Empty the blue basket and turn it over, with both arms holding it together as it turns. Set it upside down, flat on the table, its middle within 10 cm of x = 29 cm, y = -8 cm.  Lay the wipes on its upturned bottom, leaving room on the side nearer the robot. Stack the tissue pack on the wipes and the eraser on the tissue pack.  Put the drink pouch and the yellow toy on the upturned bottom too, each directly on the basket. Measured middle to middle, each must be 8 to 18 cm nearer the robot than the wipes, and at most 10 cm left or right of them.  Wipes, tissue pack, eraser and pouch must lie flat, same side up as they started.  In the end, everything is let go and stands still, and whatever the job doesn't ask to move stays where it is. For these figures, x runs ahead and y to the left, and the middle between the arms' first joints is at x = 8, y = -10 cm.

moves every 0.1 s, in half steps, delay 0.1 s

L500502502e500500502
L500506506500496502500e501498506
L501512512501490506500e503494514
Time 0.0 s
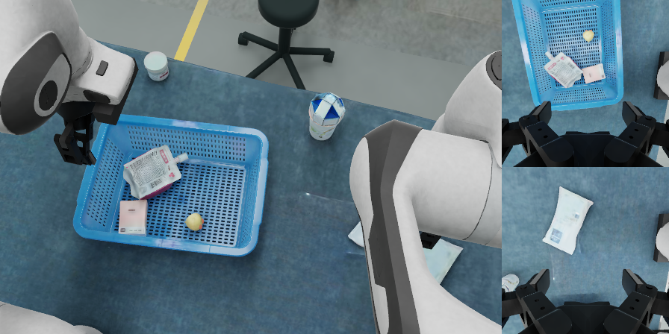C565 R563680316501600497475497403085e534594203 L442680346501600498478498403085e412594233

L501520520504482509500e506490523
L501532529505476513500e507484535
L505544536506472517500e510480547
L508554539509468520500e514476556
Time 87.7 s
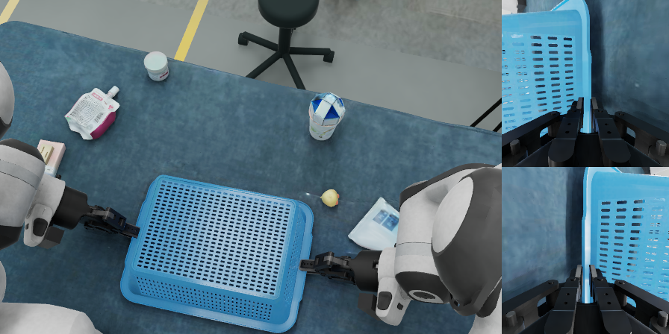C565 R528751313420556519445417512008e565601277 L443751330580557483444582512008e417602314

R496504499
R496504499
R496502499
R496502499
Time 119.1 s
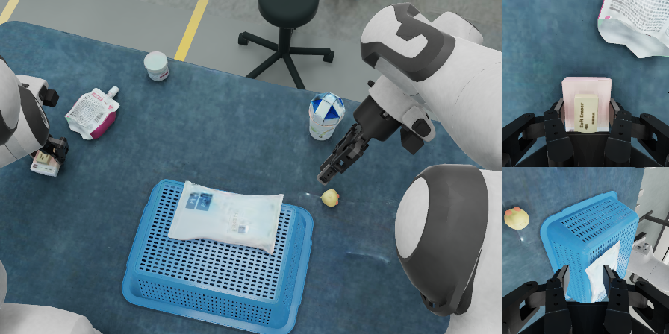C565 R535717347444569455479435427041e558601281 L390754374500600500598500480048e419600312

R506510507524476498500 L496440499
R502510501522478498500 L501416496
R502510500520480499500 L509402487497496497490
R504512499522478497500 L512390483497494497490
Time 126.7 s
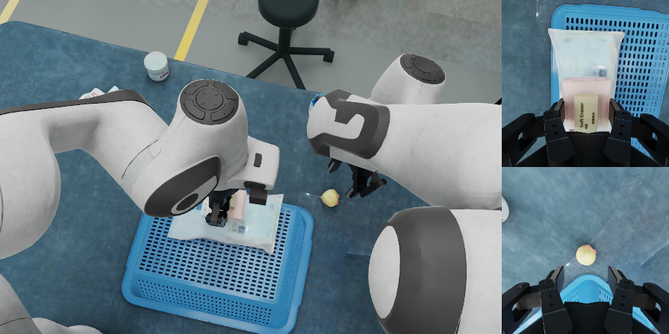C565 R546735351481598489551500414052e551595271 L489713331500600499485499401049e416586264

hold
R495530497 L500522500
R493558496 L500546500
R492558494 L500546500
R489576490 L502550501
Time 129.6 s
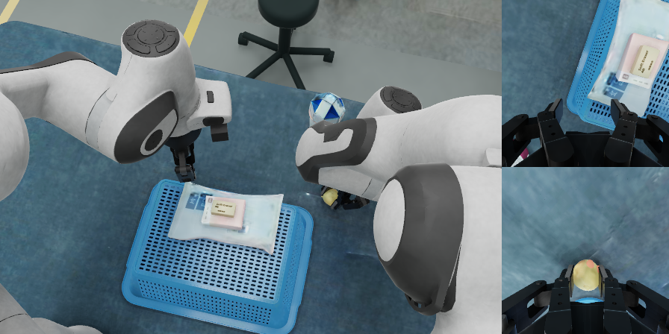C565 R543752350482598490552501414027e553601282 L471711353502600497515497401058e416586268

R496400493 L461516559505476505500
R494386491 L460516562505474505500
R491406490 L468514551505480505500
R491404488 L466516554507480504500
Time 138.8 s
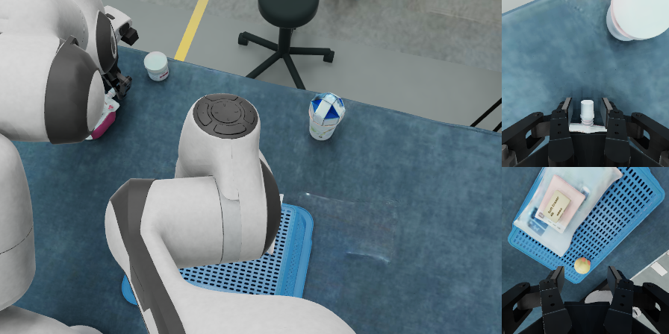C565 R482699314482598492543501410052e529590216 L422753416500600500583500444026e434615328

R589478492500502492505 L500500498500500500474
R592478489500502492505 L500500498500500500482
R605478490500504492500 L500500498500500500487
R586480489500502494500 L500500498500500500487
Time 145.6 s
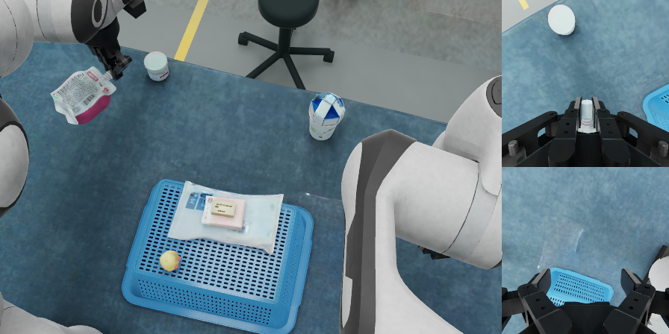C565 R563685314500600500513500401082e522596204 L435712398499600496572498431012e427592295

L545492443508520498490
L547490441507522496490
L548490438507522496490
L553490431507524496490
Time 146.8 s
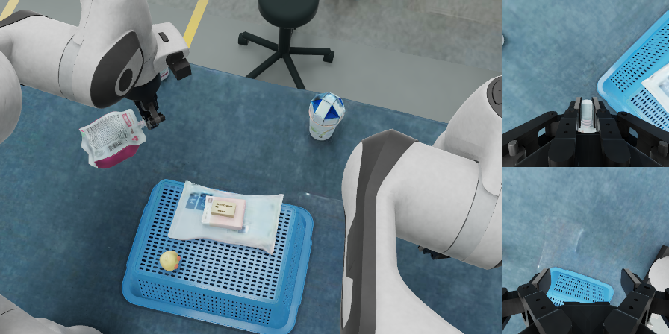C565 R563685314500600500513500401082e522596204 L456709369499600497549498413012e420587274

L546490445507520496490
L547490443507520496490
L546488439507522496490
L553488431507524496490
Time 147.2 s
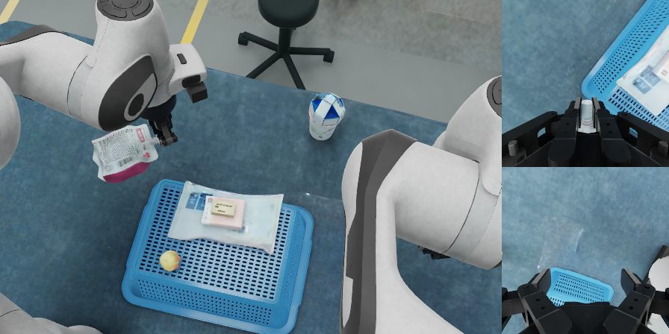C565 R563685314500600500513500401082e522596204 L463708360499600497541498409012e418586268

L542490444505520497490
L545490441505520497490
L546488439505520497490
L552488429503522497490
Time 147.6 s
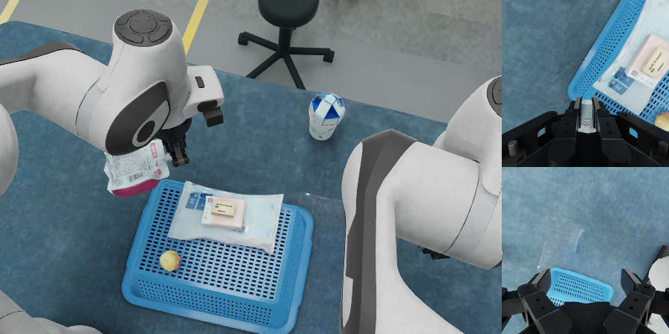C565 R563685314500600500513500401082e522596204 L470707350499600498531499405012e415587263

L543490442503518497490
L546488437501518498490
L549488432501518498490
L555486422501520498490
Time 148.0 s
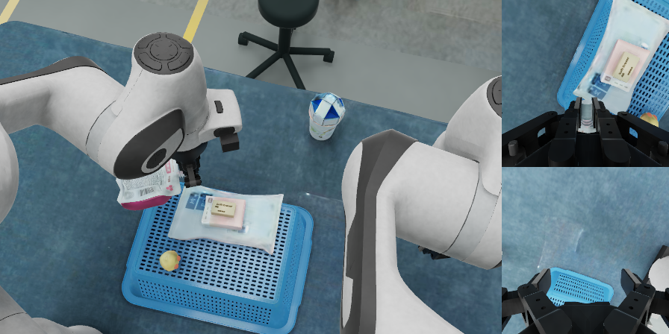C565 R563685314500600500513500401082e522596204 L476706342498600500520500402012e412587259

L545488435501514496490
L547488432499516496490
L548488430499516496490
L555488422499520496490
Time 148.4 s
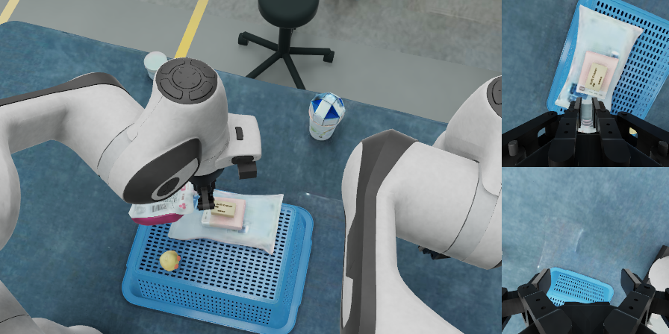C565 R563685314500600500513500401082e522596204 L483705332498600500511501401012e410588256

L546490437499516496490
L547490434499516496490
L548488430499516496490
L557488422497518497490
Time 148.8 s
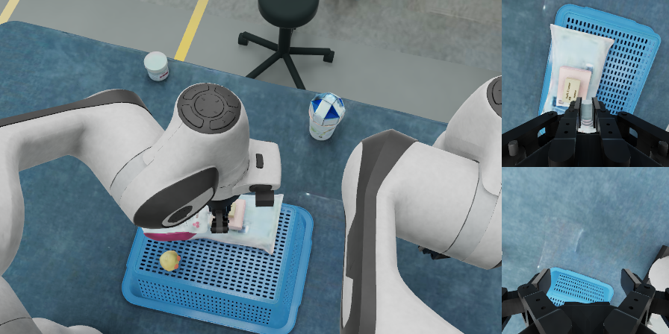C565 R563685314500600500513500401082e522596204 L490704323499600501501501400012e408588255

L545490435497514497490
L547492434497516497490
L551492431500518498490
L557492424500522498490
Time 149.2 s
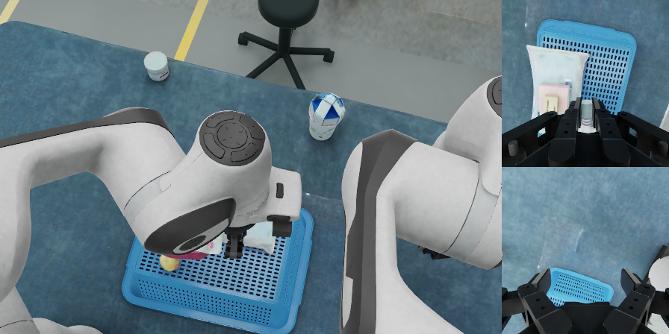C565 R563685314500600500513500401082e522596204 L497703313499600501492501400012e407588255

L550492438498518499490
L551508440497516497490
L551524442497516497490
L548530453497512497490
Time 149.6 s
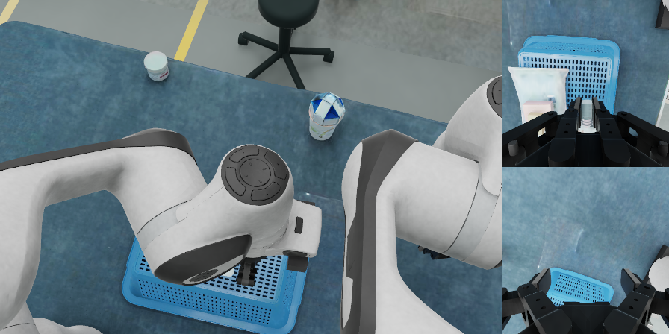C565 R563685314500600500513500401082e522596204 L502703303499600501482501402012e407588255

L543556466497508497490
L536580479
L528572489
L521582493
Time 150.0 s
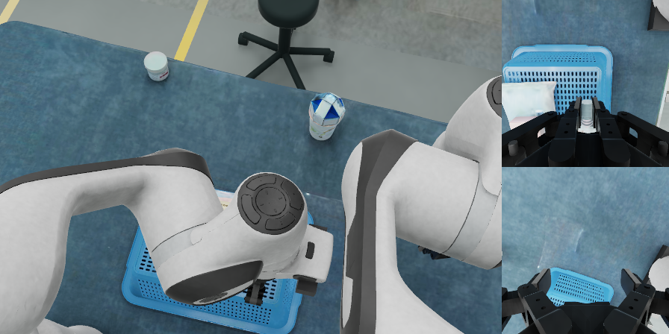C565 R563685314500600500513500401082e522596204 L505711299498600501478501402012e412587258

L522586497
L520578497
L518570498
L518552498
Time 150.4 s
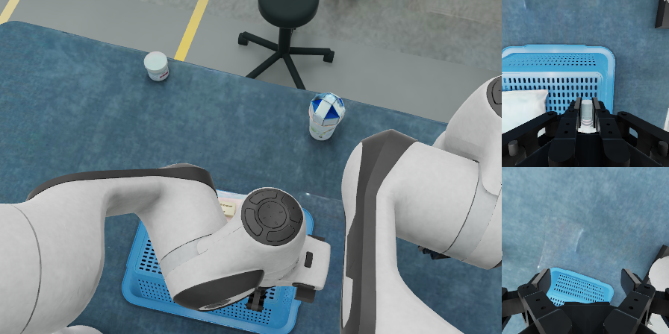C565 R563685314500600500513500401082e522596204 L505721299498600500478500402012e420586262

L518536499
L519522501501498496518
L517514502500498494518
L517508504500498494518
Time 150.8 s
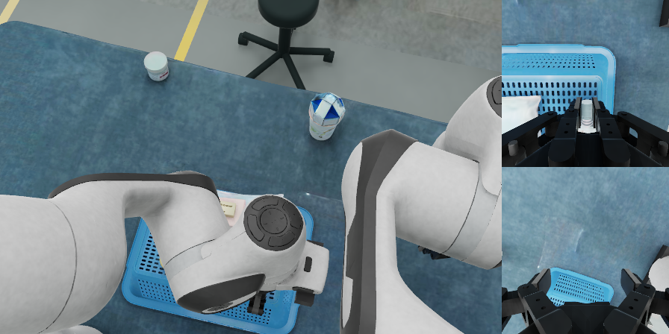C565 R563685314500600500513500401082e522596204 L506725298498600499478499402020e425586265

L517506504500498494510
L515508502
L515508502
L515508502
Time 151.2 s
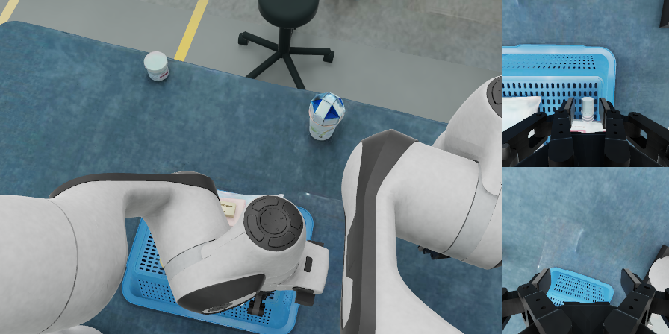C565 R563685314500600500513500401082e522596204 L506725298498600499478499402030e425586265

L515508502
L515508502
L513508501
L506508500
L502504501
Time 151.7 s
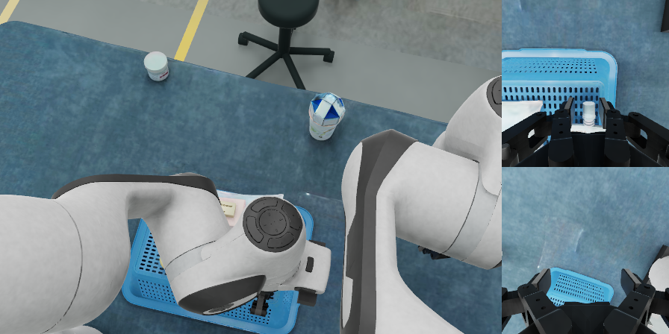C565 R563685314500600500513500401082e522596204 L507726298500600500479500402030e425586265

L503470503
L503438503
L498394507
L487358507
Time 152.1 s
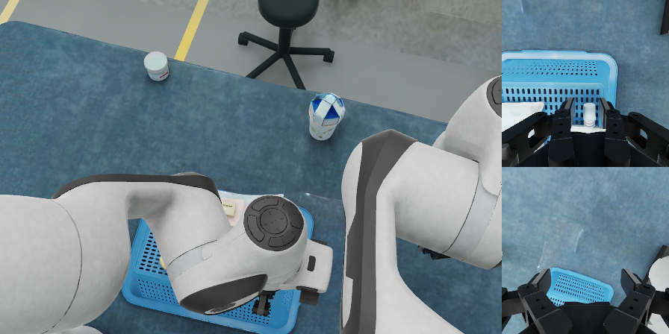C565 R563685314500600500513500401082e522596204 L509720299500600500480500402030e420587262

L464342521500502500512
L441340536500502500512e361526415
L410360554500504500526e370534417
L391382565500504500518
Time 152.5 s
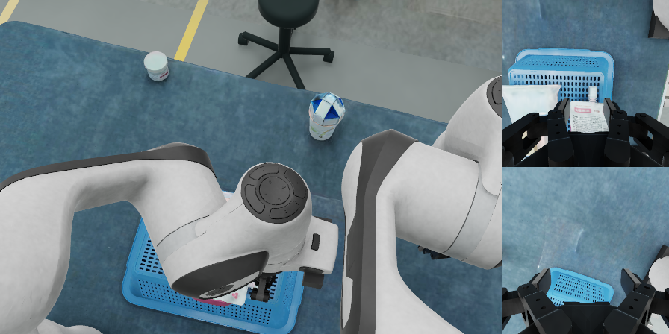C565 R563685314500600500513500401082e522596204 L505701303500600500481501402043e408588255

L392410562498506500534
L402432554499506502526
L417452539499508502517
L431464528499508502509
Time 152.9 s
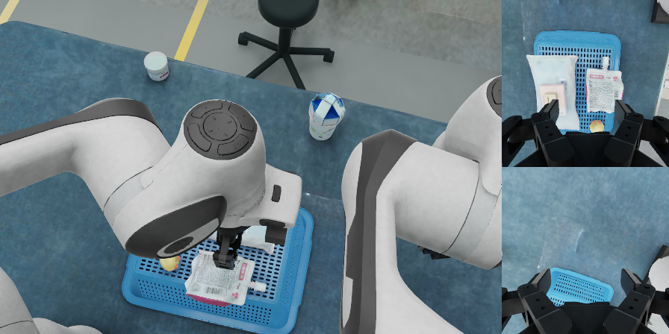C565 R563685314500600500513500401082e522596204 L493689312501600500482500402075e397592248

L445474518499508502500
L450478515499508504509
L455480511499508504509
L457482511499508504506
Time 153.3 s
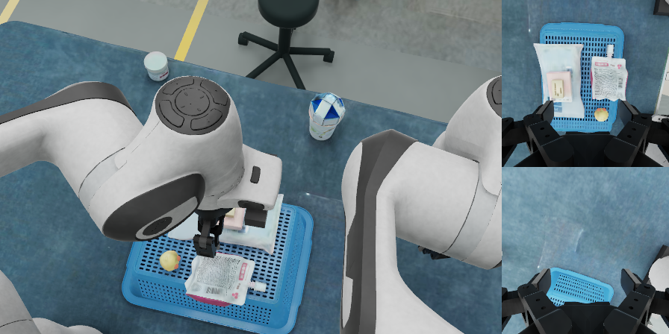C565 R563685314500600500513500401082e522596204 L488687315501600500482501402085e394594245

L461482510499508502500
L461482510499508502500
L461482510499508502500
L461480510499506502500
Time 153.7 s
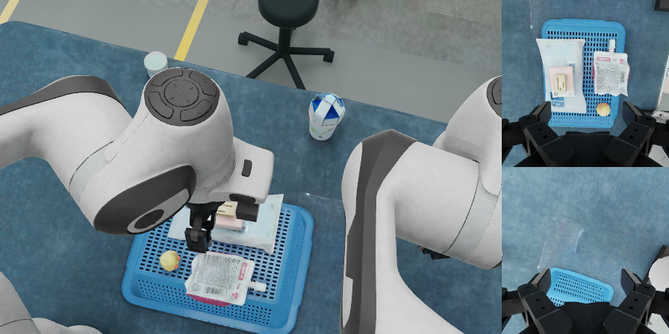C565 R563685314500600500513500401082e522596204 L486685317501600500482501402085e393595244

L467484506499506502500
L472486503499506502500
L475488500499508504500
L477490498499508504500
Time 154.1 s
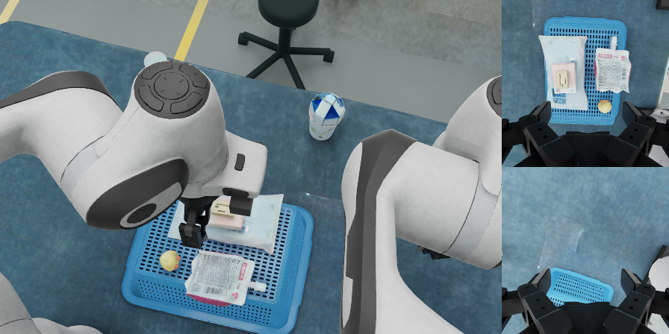C565 R563685314500600500513500401082e522596204 L485684318502600501482501402085e392595243

L477490498499508504500
L477490498499508504500
L477490498499508502500
L477490498499508502500
L479490497499508502500
L477492498499508502500
L477492498497506505500
L477492498497506505500
L479492497499506502500
L479492499499506502500
L479492499499506502500
L479492499499506502500
L479492499499506502500
L479492499499506502500
